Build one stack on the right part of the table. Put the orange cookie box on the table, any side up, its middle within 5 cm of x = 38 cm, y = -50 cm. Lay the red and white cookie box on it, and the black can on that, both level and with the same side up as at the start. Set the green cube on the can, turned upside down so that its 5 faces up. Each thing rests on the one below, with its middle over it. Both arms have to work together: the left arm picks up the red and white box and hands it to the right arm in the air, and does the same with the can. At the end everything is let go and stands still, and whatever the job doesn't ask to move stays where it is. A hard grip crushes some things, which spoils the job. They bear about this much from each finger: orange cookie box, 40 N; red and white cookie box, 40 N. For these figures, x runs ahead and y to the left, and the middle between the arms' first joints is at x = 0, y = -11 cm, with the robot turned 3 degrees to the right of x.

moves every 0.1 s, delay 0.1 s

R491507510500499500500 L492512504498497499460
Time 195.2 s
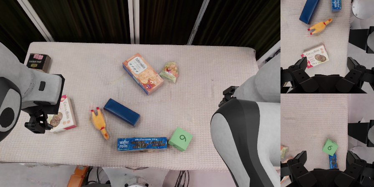C569 R557642281500600498495498400085e553557163 L430643286501600498497498400085e428557169

R481513520500498500500 L484523507497494497460
R472520529500497499500 L476535510495492496460
R473520527 L478534509495492496460
R470522530499495500460 L477539509494492496460
R469522533499493500460 L478540511494492495460
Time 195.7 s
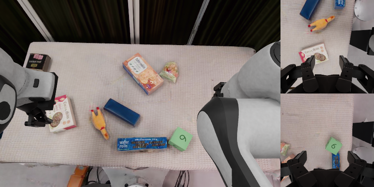C569 R553645285502600500498500400085e553555168 L425648288504600496504496400053e428555174

R467523536500492500460 L476543512494492495460
R472519530499493500460 L481535510495494495466
R471521531499493500460 L480536510495494495476
R470521533499492499460 L480536512495493494486
R467523536500491499460 L477538515495492493500
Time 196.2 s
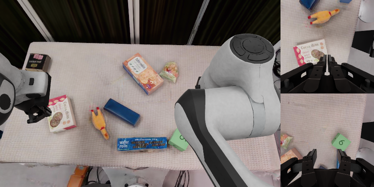C569 R543652295504600501508501400040e553551182 L417662291509599491514490402003e427551188

R473520530500492499464 L481532514495493494500
R473522532500491499474 L479534515495493494500
R473522534500491498483 L478536516495493494500
R470524537500489497493 L475540517494492494499
R475520531500491497500 L479534514495494495499
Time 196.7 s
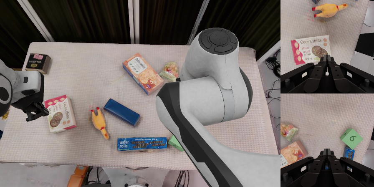C569 R533658305505600503518502402001e551549195 L409673294515598487524484404001e425549203

R474522533499491498500 L478536515495494495499
R473523535500490498500 L477538516495493494499
R470525538500489497499 L475541518494492494499
R475521532500491498499 L478535515495493495499
R473523533500491498499 L485526512496496496499
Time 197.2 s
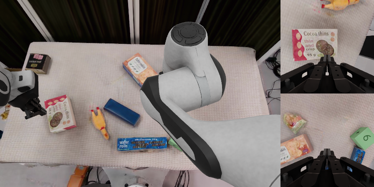C569 R524664315507600504529502404001e549550209 L401685297522596484532477408001e422551219

R472524535500491498499 L492516509498499497499
R469525538501490497499 L498508507
R473521532501492498499 L500504506
R472523533501492498499 L500502504
R471524535501491498499 L501503503
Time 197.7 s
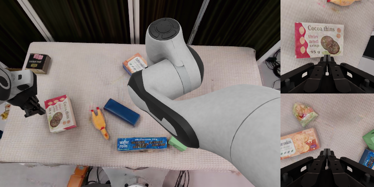C569 R515671324509599505540501408001e547553223 L398689299523596482534474409001e421553227

R468525538501490497499 L501503503
R473522532501493498499 L501503502
R471524534500492498499 L501503502
R471525535501492498499 L501503502
R469526537501491498499 L501503502
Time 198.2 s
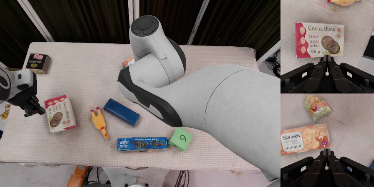C569 R506678334511599507549501413001e543558235 L398689300523596482534474409001e421553227

R473523532501492498499 L501503502
R476524529501493498499 L501503502
R480522526501494498499 L500503501
R483520524501494498499 L499502500
R485518521501495499499
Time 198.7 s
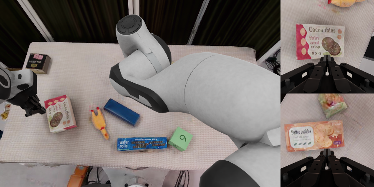C569 R498685342512599509557500418001e540565245 L398690300525595482533474409001e421553228

R487516519501495499499
R489513517501496499499
R491512515501496499499
R491511514501496499499
R492510514501495499499
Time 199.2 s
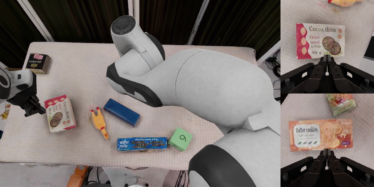C569 R494689346513599509560500420001e538569250 L398690300525595482533474409001e421553228

R492510513501495499499
R494509512501496499499
R495507510501497499499
R497505509
R497504508
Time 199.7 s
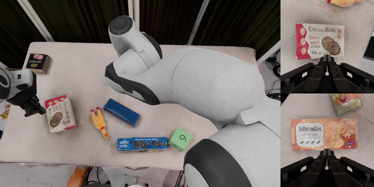C569 R492691347513599510561500421001e537571252 L398690300525595482533474409001e421553228

R498503507
R498504507
R498504507
R499504507
R499504507
R499504506
R499504506
R499504506
R499504506
R499504506
R499503506
R499502505
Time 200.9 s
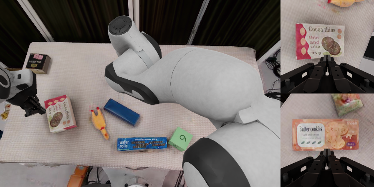C569 R492691348513599510562500422001e537572252 L398690300525595482533474409001e421553228

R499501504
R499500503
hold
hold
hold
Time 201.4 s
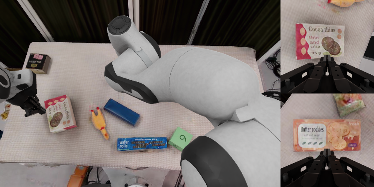C569 R492692349513599511563500422001e536573253 L398690300525595482533474409001e421553229

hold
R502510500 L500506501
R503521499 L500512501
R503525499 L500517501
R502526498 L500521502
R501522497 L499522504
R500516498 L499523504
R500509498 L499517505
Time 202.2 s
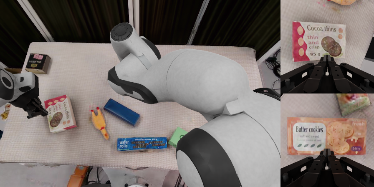C569 R493700349513599510564499423001e535576256 L398695299526594480533472410001e420555232

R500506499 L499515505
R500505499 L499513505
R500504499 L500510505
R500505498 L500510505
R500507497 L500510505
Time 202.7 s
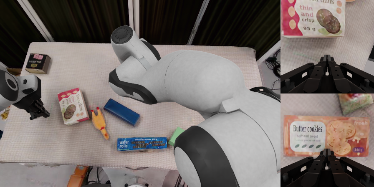C569 R493703349513599510565499424001e535577257 L398699299526594480533472410001e420556236

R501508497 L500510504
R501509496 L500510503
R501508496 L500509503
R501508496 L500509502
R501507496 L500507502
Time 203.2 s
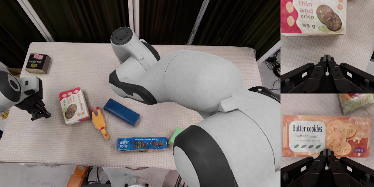C569 R493703349514598511565499424001e535577258 L398702299526594480533472410001e420557238

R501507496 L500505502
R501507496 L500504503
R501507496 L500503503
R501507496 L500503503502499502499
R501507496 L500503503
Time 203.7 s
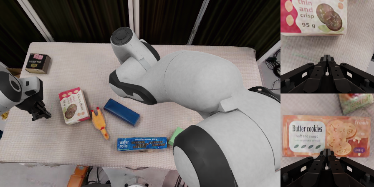C569 R493703349514598511564499424001e535577258 L398703299526594480533472410001e420557239

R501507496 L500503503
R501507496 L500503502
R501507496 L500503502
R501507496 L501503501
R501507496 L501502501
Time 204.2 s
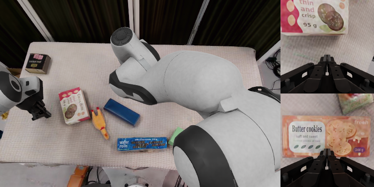C569 R493703349514598511564500423001e535577258 L398703300526595481533473410001e420557239

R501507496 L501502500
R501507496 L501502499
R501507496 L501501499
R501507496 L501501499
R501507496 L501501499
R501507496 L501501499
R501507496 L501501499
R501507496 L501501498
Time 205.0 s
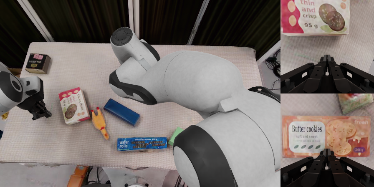C569 R493703349514598511563500423001e535577258 L398703300525595481533473410001e420557239

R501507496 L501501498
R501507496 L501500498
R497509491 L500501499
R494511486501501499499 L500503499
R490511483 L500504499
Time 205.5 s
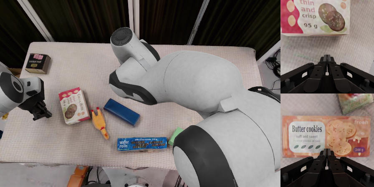C569 R493703349514598511563500423001e534577257 L398704300525595482534474410001e420557239

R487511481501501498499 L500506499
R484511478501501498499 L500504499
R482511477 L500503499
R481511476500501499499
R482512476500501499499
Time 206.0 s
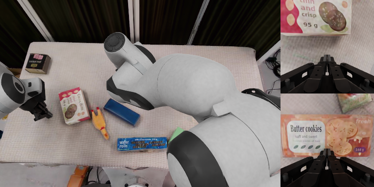C569 R491703348518597515563500422001e532577256 L398705300525595482534474410001e420558240

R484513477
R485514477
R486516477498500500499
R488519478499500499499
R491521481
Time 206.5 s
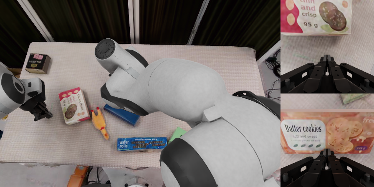C569 R485704344519597517564501423001e529576254 L398705300525595482534474410001e420558240

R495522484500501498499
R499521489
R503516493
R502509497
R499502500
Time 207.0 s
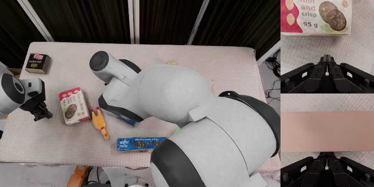C569 R481712338521596517564500423001e525579255 L398705300525595482534474410001e420558240

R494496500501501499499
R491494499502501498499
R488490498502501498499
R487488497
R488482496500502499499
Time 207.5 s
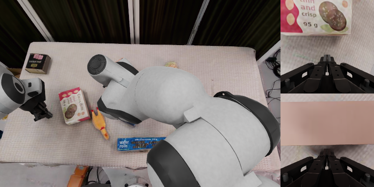C569 R479713337521596518564500423001e524580255 L398705300525595482534474410001e420558240

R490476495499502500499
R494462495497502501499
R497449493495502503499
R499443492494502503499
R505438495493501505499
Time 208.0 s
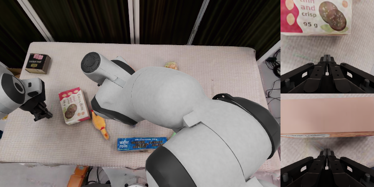C569 R474707337519596518563502423001e524577253 L398705300525595482534474410001e420558240

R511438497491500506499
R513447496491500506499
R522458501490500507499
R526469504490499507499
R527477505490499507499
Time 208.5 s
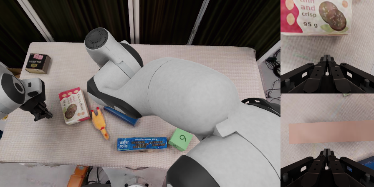C569 R477690340512599512562502422001e531571249 L398705300525595482534474410001e420558240

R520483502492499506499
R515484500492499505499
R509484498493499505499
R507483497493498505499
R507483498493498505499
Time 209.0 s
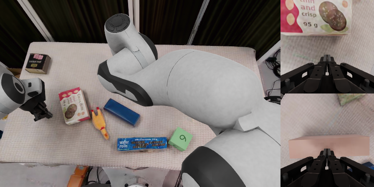C569 R486688345506600507562502421001e536570250 L398705300525595482534474410001e420558240

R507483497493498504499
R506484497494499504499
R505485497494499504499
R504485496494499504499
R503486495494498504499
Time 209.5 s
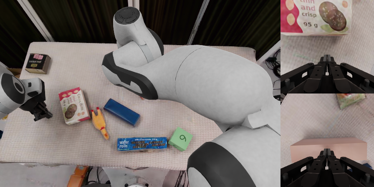C569 R489686347503600505562502421001e538570251 L398705300525595482534474410001e420558240

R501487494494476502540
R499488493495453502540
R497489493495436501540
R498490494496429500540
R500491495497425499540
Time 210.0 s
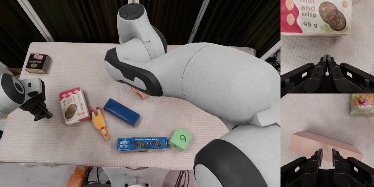C569 R489684347500600503589501454026e541570251 L398705300525595482534474410001e420558240

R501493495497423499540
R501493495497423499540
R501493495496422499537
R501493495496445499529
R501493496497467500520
